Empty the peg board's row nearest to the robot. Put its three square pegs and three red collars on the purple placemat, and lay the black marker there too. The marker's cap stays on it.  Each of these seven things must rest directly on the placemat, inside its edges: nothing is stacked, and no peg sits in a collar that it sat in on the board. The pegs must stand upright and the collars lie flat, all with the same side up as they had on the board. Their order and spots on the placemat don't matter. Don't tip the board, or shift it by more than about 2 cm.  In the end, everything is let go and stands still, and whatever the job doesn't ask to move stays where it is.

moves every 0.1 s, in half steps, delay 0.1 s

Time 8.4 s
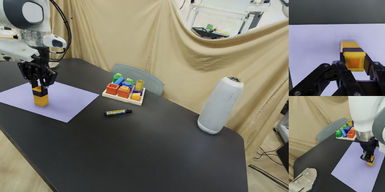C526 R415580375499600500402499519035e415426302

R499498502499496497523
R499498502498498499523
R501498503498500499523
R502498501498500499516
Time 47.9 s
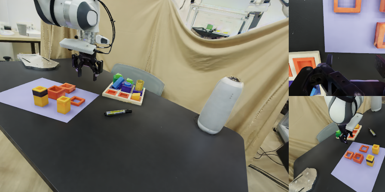C526 R448576417503600501402503518074e427443321

R664510529496490507500
R664514533498490508500
R666516537498490508500
R668518538498490508500
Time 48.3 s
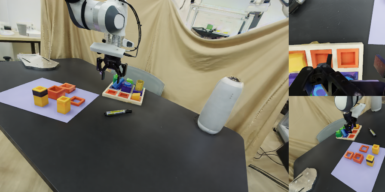C526 R475574418504600500401504515074e437449321

R659526538498490508500
R647536538500490509500
R605552536500492509500
R568564534500492509500
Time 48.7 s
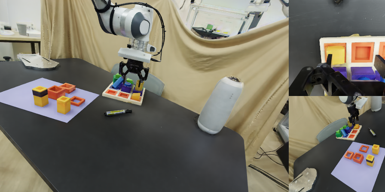C526 R501574419503600500401504513074e446459323

R529570531501494507500
R505570528501494507500
R495564522501494507500
R494560520502494505500
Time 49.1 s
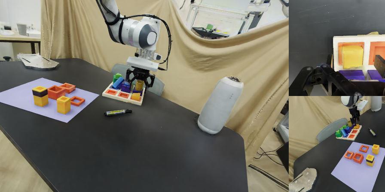C526 R507582421502600499401503513074e451469326

R495544518502494505500
R497530519503494504500
R500520518504494505500
R500514518504494505500
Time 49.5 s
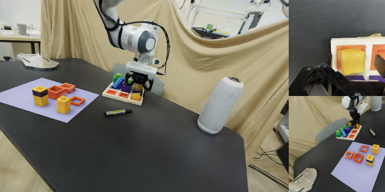C526 R507587421502600498401502513074e451472327

R499514515503494504500
R497516514503494504500
R497516510503496504500
R499512506
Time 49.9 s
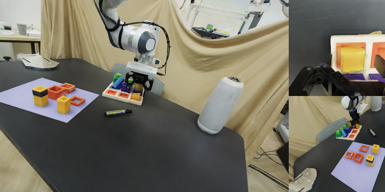C526 R507587423501600499401501511074e451474328

R501506503
hold
hold
hold
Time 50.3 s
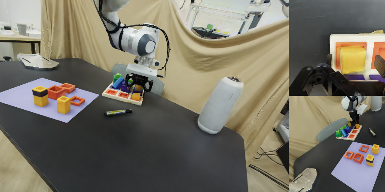C526 R507589424500600500401500510074e452475328

hold
hold
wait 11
R499498497500500500460
R499498497500500500460
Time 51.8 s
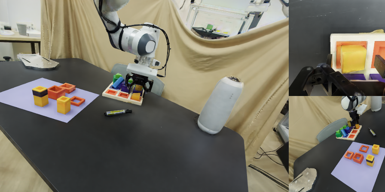C526 R507589424500600500401500510072e451475328

R499498497500500500460
R499498497500500500460
R498498499500500500460
R498498499500500500460
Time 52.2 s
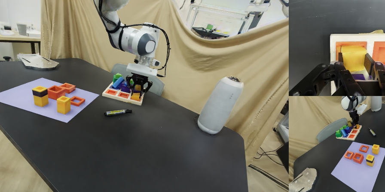C526 R507589423500600500401500510040e451475328

R497480496497500501461
R497462494496500503461
R487436495497500501490
R480416496500502500490
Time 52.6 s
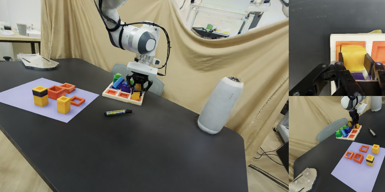C526 R507586423500600500401500510039e451473328

R427420484
R377430471499506502490
R336456460497508501490
R314476453500508500490
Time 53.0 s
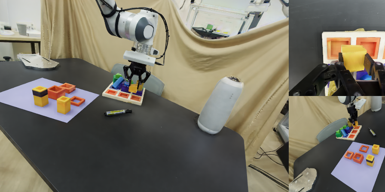C526 R498575422500600500401500511039e447462325

R308492447500508500490
R310500444501508498490
R319512444501508498490
R326520448504508497490
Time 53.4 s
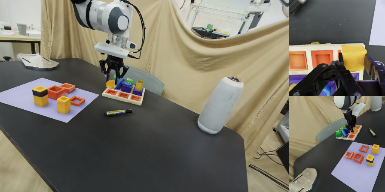C526 R470575416499600498401499514039e436448322

R357540458504506497490
R387556469504506497490
R433558485
R469554499
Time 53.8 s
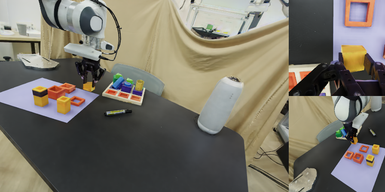C526 R448581409499600498401499517039e428443320

R493544512
R503540520
R505530525
R504522527
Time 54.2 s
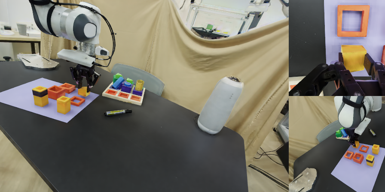C526 R445587406498600498402499518039e427444321

R504516527
R503512529
R503510529
R502510526
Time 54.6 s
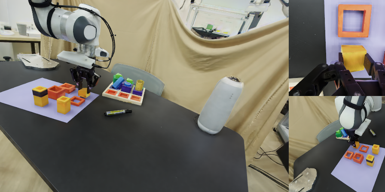C526 R445588406499600499402499518039e428444322

R499508522
R498506517
R497504510
R497500505
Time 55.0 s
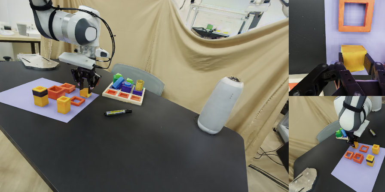C526 R446589409500600500402500518039e428446323

hold
R499496497
R500498496
R500498496
R500498496
R500498496
R500498496
R500498496
R500498496
R500498496
R500498496
R500498496
R500498496
R498498495
R498498495
R497498496
R497498496500500500523
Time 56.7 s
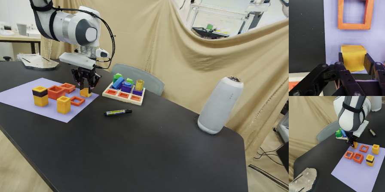C526 R445589410500600500402500518039e428447323

R499496497500500500523
R499496497500500500523
R499496497500500500515
R499472493497500501506
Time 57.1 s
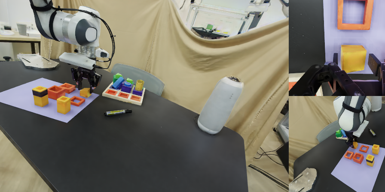C526 R445589410500600500402500518059e428446323

R498448492
R520430484500510500526
R542420477502522501526
R576446455502544501523
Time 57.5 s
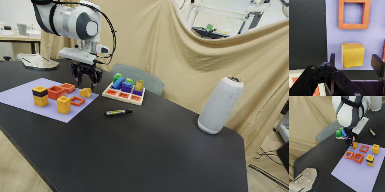C526 R447583409500600499402501520070e428443321

R602472437502560501514
R618502423500568500500
R622520420502572501500
R621530426502574501500
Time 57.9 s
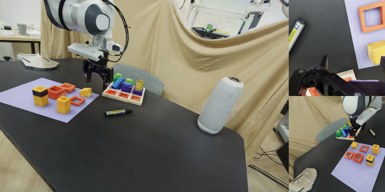C526 R462578400501600498411501546088e430439315

R621534435504576500500
R614542443505572498500
R610552452505568498500
R579564472505548498500
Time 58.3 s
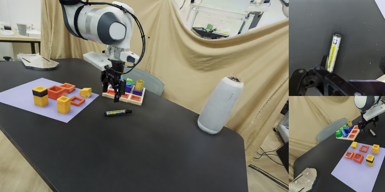C526 R483582385499600497438502578088e436439313

R553570490505532498500
R528570508505518498500
R516566520506510497500
R514548525506506497500
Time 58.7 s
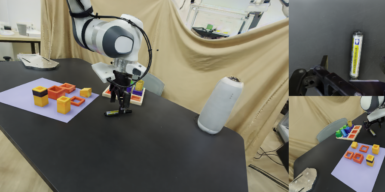C526 R488589381499600497447502585088e439442314

R513534527506504497500
R513520530505504498500
R513514530505504498500
R513512530505504498500
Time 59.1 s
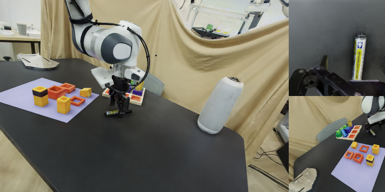C526 R488592381499600498448501585088e440444316

R511514526
R510516524
R508514515
R505510507
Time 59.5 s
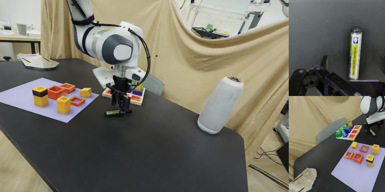C526 R489593383499600500450500586088e440446317

R505504503
R504498497
R505494496
R502494496
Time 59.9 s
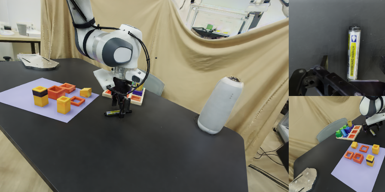C526 R489595385500600500450500587088e441447318

R500494496
R497494496
R497496496
R497496496
R497496496
R497496496
R497496496
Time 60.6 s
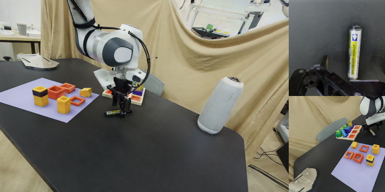C526 R490595385500600500450500586088e441447318

R497496496
R497496496
R496496495
R497498494
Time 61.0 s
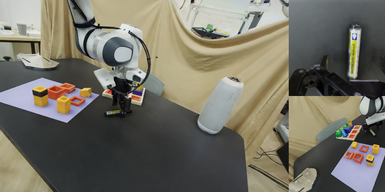C526 R490594385500600500449500586088e441447318

R497500494
R497500494
R497500496
hold
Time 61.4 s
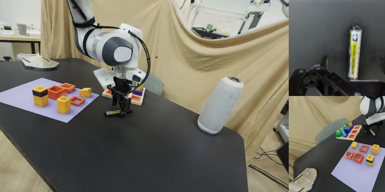C526 R489594384500600500449500586088e440447318

hold
hold
hold
R500500500500500500460
R500500500500500500460
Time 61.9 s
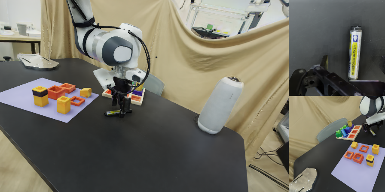C526 R489594384500600500449500586085e440447318

R500500500500500500460
R500500500500500500460
R500500500500500500460
R500500500500500500460
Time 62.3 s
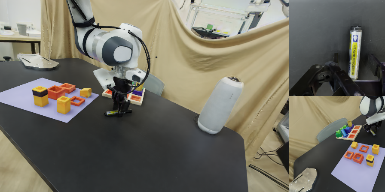C526 R489594384500600500449500586049e440447318

R500500500500500500460
R500500500500500500465
R500500500500500500476
R500500500500500500483
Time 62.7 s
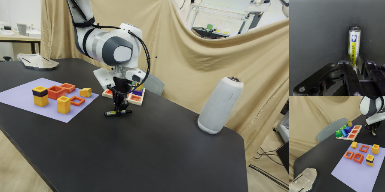C526 R489594384500600500449500586017e440446318

R497476496497500501483
R497452494497500501483
R491404495497498501490
R487364495
R452352506498486499490
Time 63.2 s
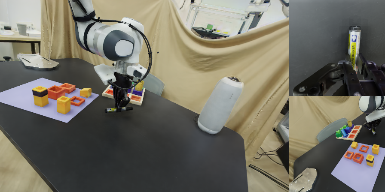C526 R489588384499600500449500586017e438443315

R417354515499478497490
R375394517499466497490
R346432520499460497490
R333470520497456496490
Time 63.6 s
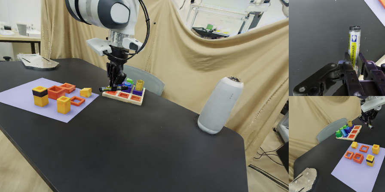C526 R477567389498600501440498580017e430432306

R333492520497454496490
R338500522498454495490
R344500528500454496490
R348498534503454495490
